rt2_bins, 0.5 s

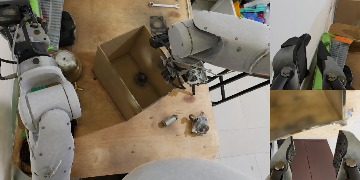R 376 -136 272, -4 -26 -96, 30 -92 24, 52. L 487 304 419, 95 31 0, 31 -95 0, 8. Camera 151 192 848, 29 -30 -91, -9 -96 28

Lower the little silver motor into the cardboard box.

0 84 99 113 161 158 71 144 128 128 128 128 128 128 241
